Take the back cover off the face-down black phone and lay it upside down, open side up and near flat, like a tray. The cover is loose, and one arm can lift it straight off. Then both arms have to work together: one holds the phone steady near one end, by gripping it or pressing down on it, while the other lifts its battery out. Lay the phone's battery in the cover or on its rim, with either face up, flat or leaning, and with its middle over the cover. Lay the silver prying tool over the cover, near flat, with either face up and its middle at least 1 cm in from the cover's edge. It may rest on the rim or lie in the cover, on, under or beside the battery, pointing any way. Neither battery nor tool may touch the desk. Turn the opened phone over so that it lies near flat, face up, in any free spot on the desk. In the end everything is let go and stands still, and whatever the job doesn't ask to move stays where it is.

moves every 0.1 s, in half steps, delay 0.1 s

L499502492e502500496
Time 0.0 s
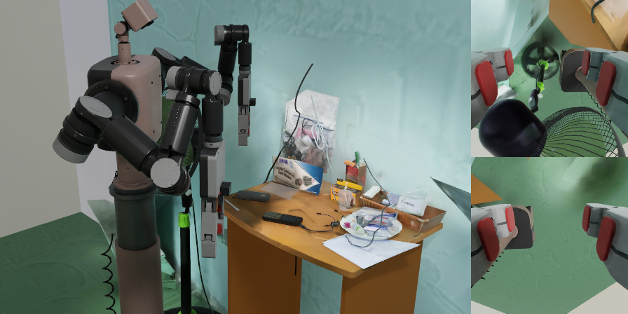C520 R486675573499600498485498401104e460622557 L509674785500600499487499401104e488621810

R502498502 L497504472496504504500e505498487
L496506446493506511500e509494475
L496510424493508513500e514492462
L494514406494510515500e515490452
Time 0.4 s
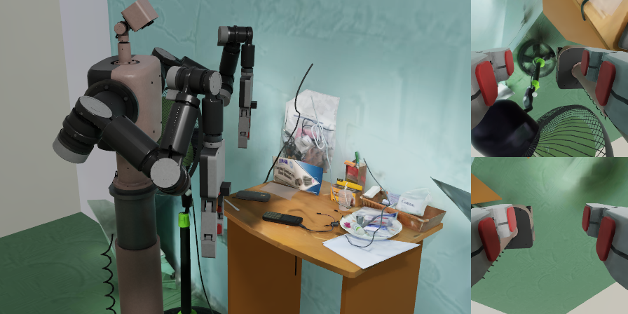C520 R486675573499600498485498401105e460622557 L508675777495600496485495401106e489621806

L493516394494510515500e516488444
L494520386494510515500e513484436
L496524386497512512500e511482430
L498528390501510508500e508478425
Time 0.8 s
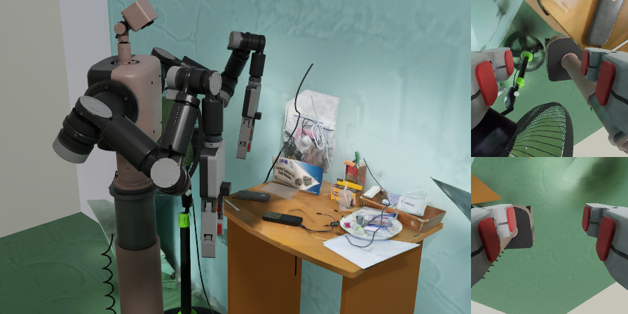C520 R486675573499600498485498401105e460622557 L507680754484598492479488403106e492618794

L501530397503510506500e504476423
L506532409504510502500e500474424
L514534420506508497500e494474428
L517534432507508493500e491474433
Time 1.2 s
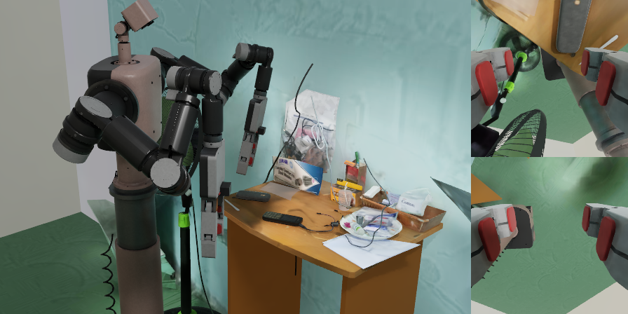C520 R486675573499600498485498401105e460622557 L509687733482598495473490404106e493614779

L520528446509508491500e489474437
L524524459509508489500e488474445
L523518469507506489500e487480457
L518512480505504493500e490484467
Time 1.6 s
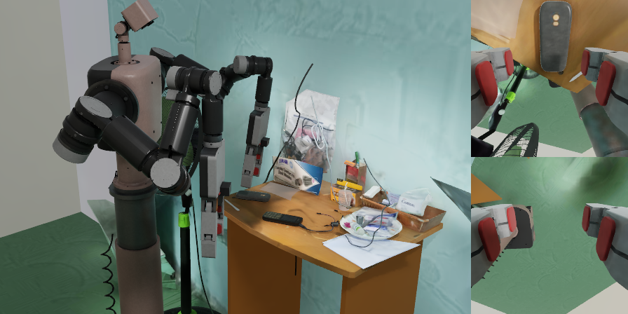C520 R486675573499600498485498401105e460622557 L514693723489599501468498405106e491609767

L511506489e492488479
L504500496e497494492
hold
hold
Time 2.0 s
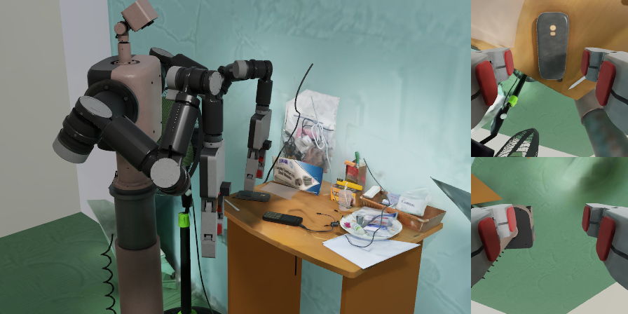C520 R486675573499600498485498401105e460622557 L516694721491600504467500406106e489607763

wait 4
L498506498
L496510498
L491516495500500500487
L489522493500500500487e493532491
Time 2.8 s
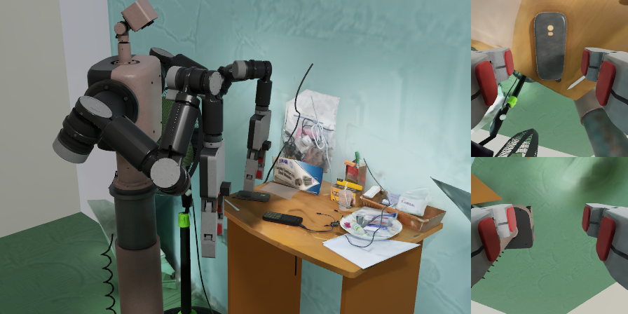C520 R486675573499600498485498401105e460622557 L515695720491600503466500406096e489608763

L491524495500500500496e493534489
L489524493500500502491
L494524497
L496524498500500500494
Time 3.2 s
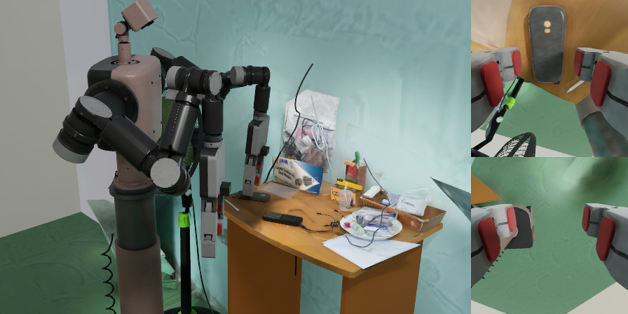C520 R486675573499600498485498401105e460622557 L514700719491600503467500406085e488614762

L498520500500500500487
L498516500500500500495
L500510500
L500506500500500500494
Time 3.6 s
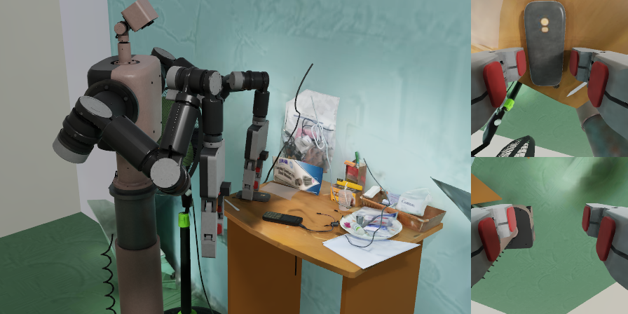C520 R486675573499600498485498401105e460622557 L513703719491600503466500406072e488616762

L500504500500500500489
L498504500500500502493e495508492
L500504500500506502500e495506490
L500504498500510500500
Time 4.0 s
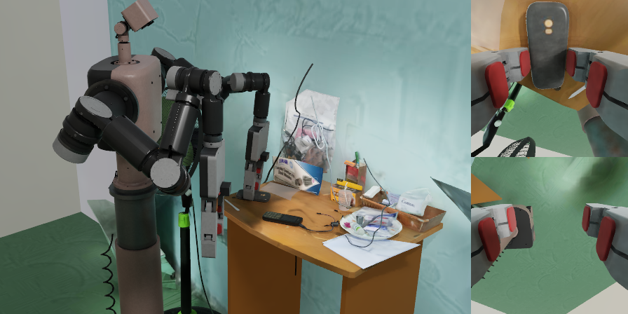C520 R486675573499600498485498401105e460622557 L514704719491600504465500406059e488617761

L502502498500522500500
L504500498500534500500
L504500498500536500500
L504500498500536500500
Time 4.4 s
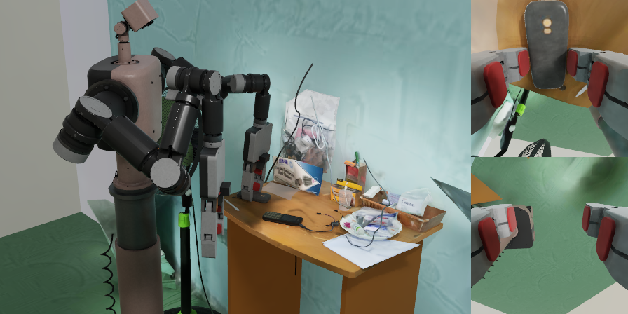C520 R486675573499600498485498401105e460622557 L514705719492599505448500414059e487616759

L504500498500536500500
L504500498500536500500
L504500498500536500500
L504500498500536500500
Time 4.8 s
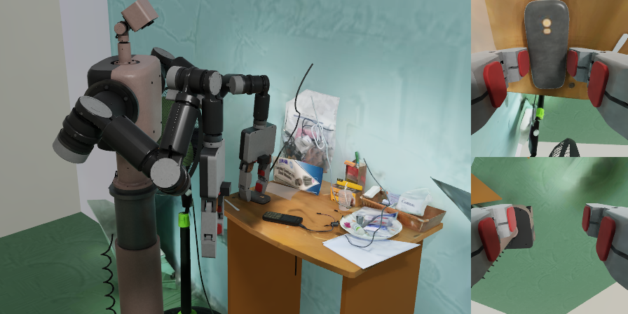C520 R486675573499600498485498401105e460622557 L515705718493599508427500432059e486614757

L504500498500536500500
L504500498500536500500e493506487
L506500497500536500500e491508487
L501500494500536500500
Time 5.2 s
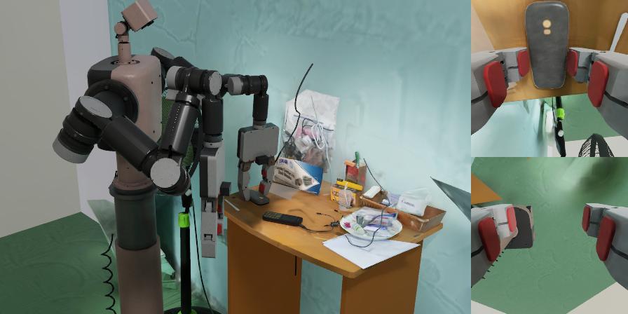C520 R486675573499600498485498401105e460622557 L517705718496600509411501455059e486613755

L504500496500536500500
L504500498500536500500
L504500498500536500500
L504500498500536500500
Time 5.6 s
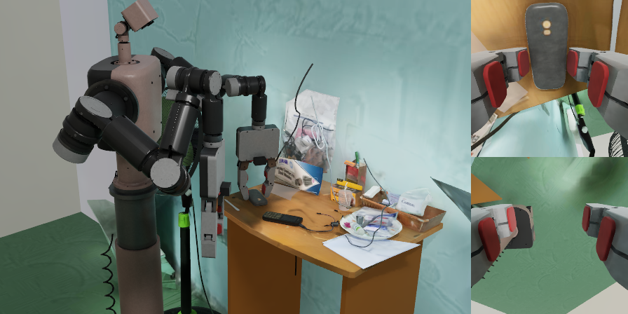C520 R486675573499600498485498401105e460622557 L517705717499599510402501481059e485613754

L504500498500536500500
L504500498500536500500
L504500498500536500500e496518498
L504500498500536500500e496520498
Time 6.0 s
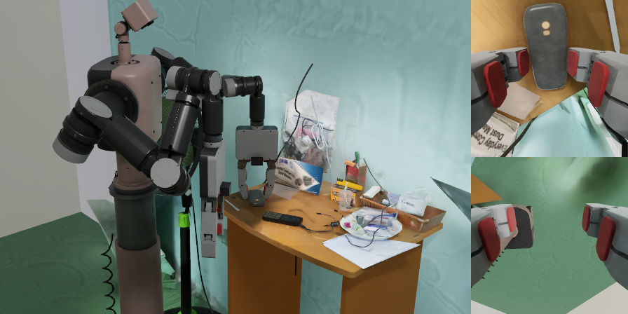C520 R486675573499600498485498401105e460622557 L518704716502599510400501509059e485614754

L502502496500534500500
L504502498500532500500
L502500500500518500507
L500498500500504500507
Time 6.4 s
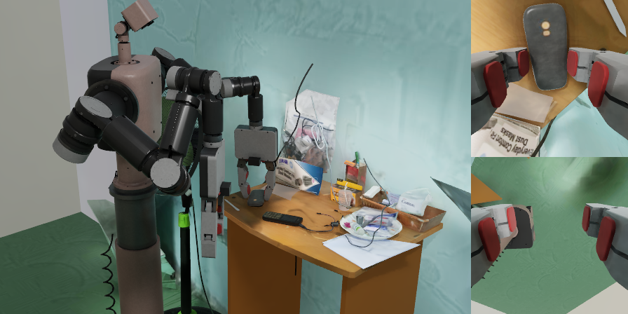C520 R486675573499600498485498401105e460622557 L519704716504599509405501532061e485617755

L500494500500500500509
L500492500500500500507
L500478500e495496492
L500464500e497488490
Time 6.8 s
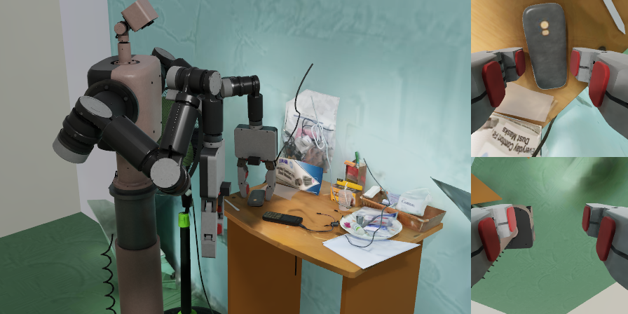C520 R486675573499600498485498401105e460622557 L519703716504599510405500533071e485616755

L498456498500500500483
L500452502500500500481
L502450518496500504494
L502450534495498507483
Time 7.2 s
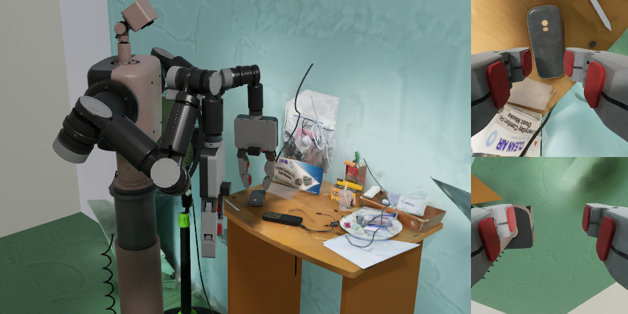C520 R486675573499600498485498401105e460622557 L518694717503600509406500533037e485612754

L505450546495496507500
L503452550495496509486
L503450552495496509479
L503450552495496509500
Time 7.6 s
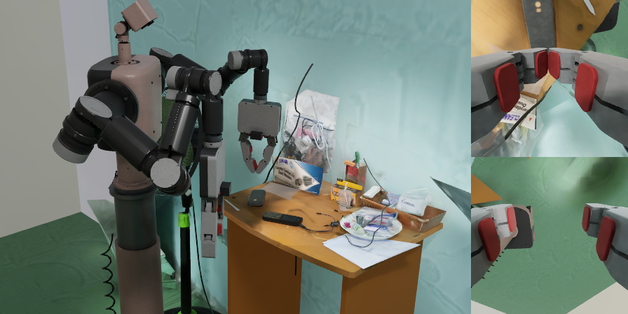C520 R486675573499600498485498401105e460622557 L519684727497600506405495531012e488608761

L503472530497496506500
L503492508498498502505
hold
hold
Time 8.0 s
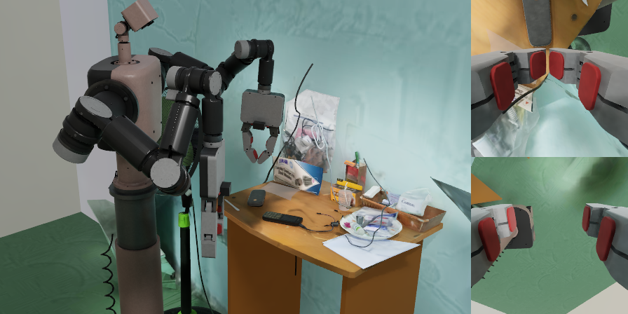C520 R486675573499600498485498401105e460622557 L520679732494600504405493529009e490604765

L500500500500500500505
hold
hold
hold
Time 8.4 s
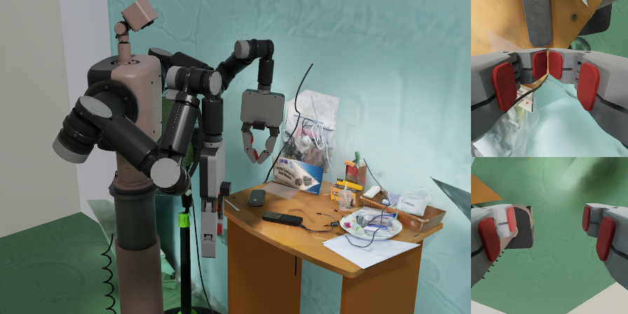C520 R486675573499600498485498401105e460622557 L520679732494600504405493529010e490604765

R503506512502502500500e500504502
R507518546512506503500e501514510
R509534589523512506500e502528520
R512546629533520509500e501542528
R513550664541526512500e498554536
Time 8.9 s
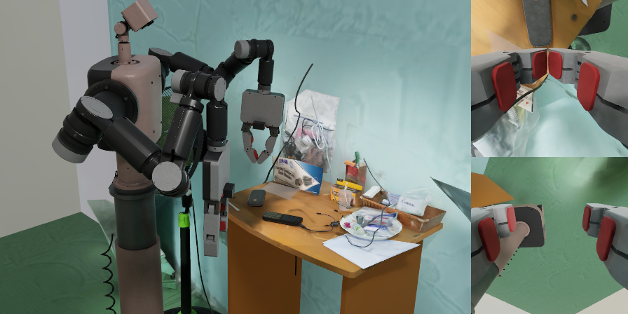C520 R488679587498599510478509403105e461626560 L520679732494600504405493529010e490604765

R514548692548532517500e495562547
R516540709551538525500e490568553
R519530717554544531500e484570558
R523518717554548535500e475574563
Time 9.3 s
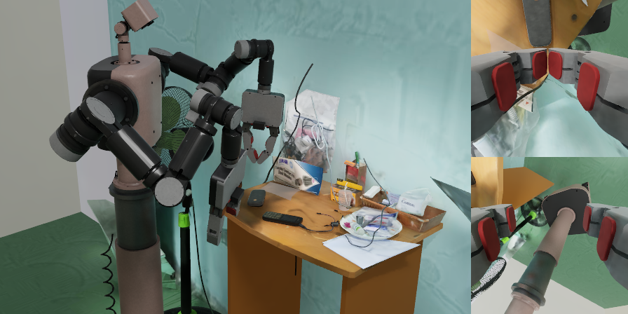C520 R492688628492588546450537421106e459639569 L520679732494600504405493529010e490604765

R530508706554550538500e467572566
R536502691551552543500e459568567
R542500669547554547500e455562567
R548502646543552548500e451556566
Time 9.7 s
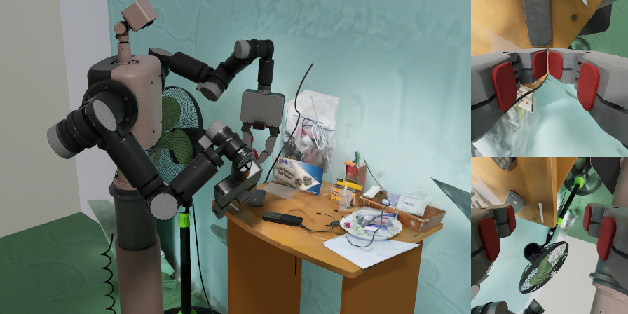C520 R500689671495561579415539464106e452653583 L520679732494600504405493529010e490604765

R547506620539548546500e450546562
R544510596535542543500e452538555
R540514574528536537500e457528549
R532516555521530532500e464522540
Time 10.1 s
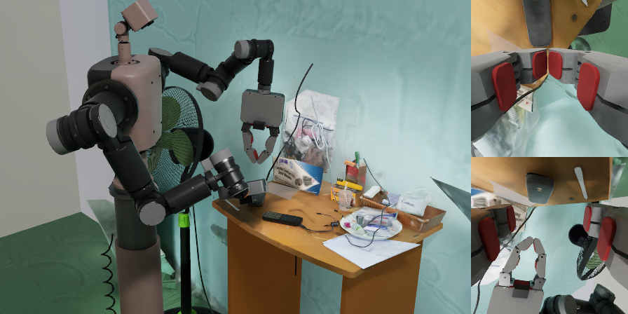C520 R511690695509538592401513504106e443662595 L520679732494600504405493529010e490604765

R522514538515522525500e471514529
R512508521509512513500e484508516
R505502508504504504500e493504507
hold
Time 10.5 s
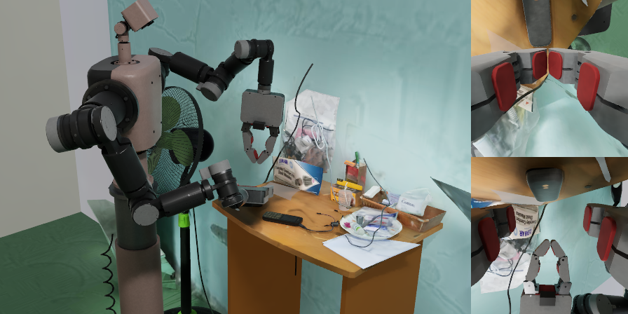C520 R515693701517531594402497519106e438665600 L520679732494600504405493529010e490604765

hold
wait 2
R500506502
R502510504
R505516506500500500489
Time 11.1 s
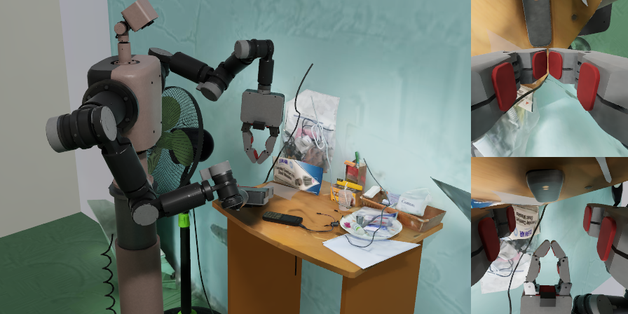C520 R515694702517531594402497519106e438665600 L520679732494600504405493529010e490604765

R505522508498500500489
R505524508498500502496e511496487
R505524508500500500492e512496483
R502526504
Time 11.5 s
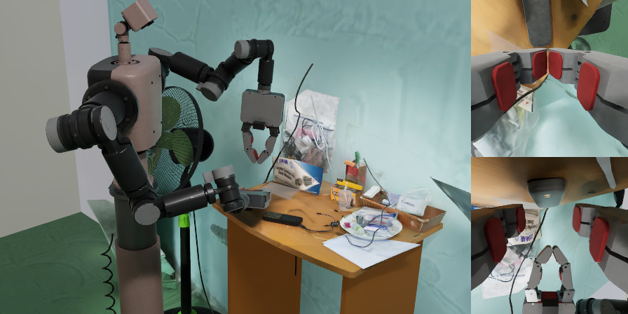C520 R517698703517531594402497519082e439664600 L520679732494600504405493529010e490604765

R502524504500498502494
R503520506500498502488
R503518506500500500495
R501510506
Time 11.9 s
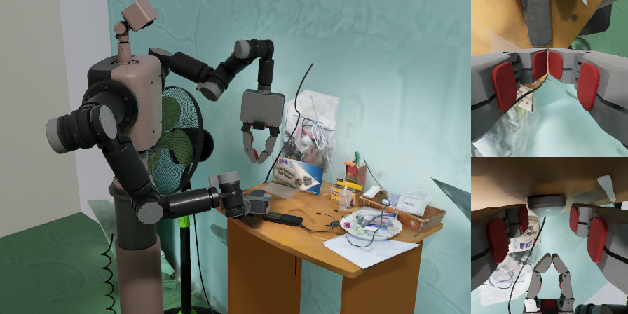C520 R517703704516531594402497518071e441663599 L520679732494600504405493529010e490604765

R501504506500500500493
R501500506500500500486
R501500506500500500493
R501500506e501502490
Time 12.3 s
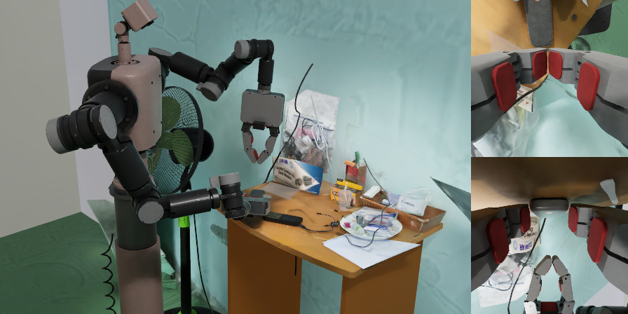C520 R517703705516531594402496518059e441663599 L520679732494600504405493529010e490604765

R501500506500500500493e503502488
hold
R500500500500500500508
R500500500500500500505
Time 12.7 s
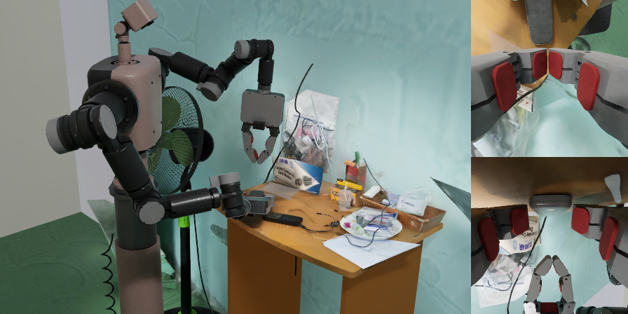C520 R517703707516531594402497518049e442663598 L520679732494600504405493529010e490604765

hold
R500500500500500500505
hold
R500496500
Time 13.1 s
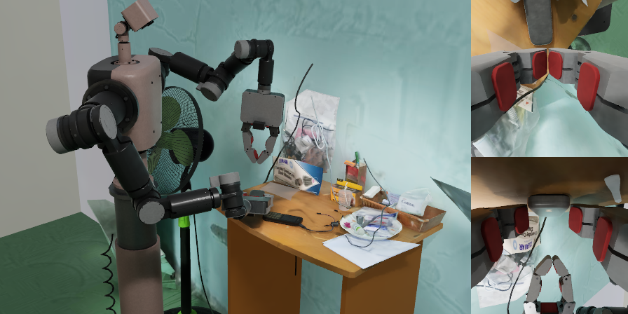C520 R517703706516531594402497518051e442663598 L520679732494600504405493529010e490604765

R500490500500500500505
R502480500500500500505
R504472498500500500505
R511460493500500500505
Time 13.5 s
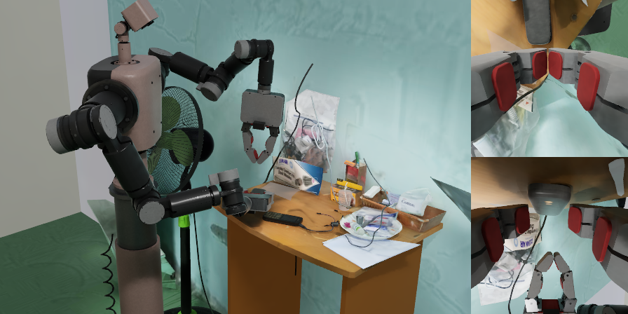C520 R518700706517531594402497519051e442662598 L520679732494600504405493529010e490604765

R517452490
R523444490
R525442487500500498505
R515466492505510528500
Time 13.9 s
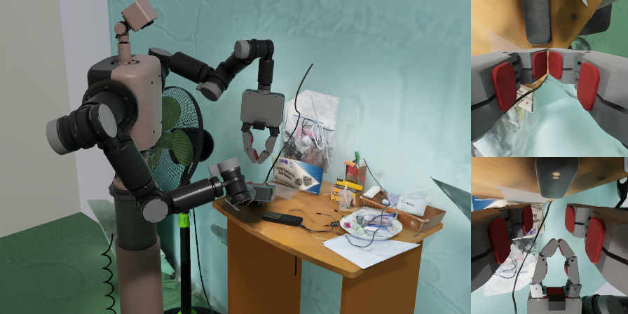C520 R521690705516531594402496518051e445661597 L520679732494600504405493529010e490604765

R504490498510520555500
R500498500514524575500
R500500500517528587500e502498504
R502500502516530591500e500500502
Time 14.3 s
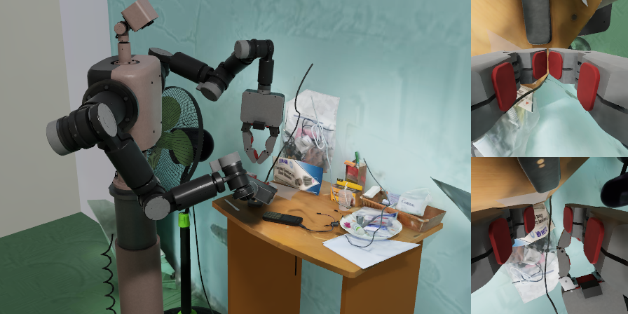C520 R522687704516531594418452530050e446659598 L520679732494600504405493529010e490604765

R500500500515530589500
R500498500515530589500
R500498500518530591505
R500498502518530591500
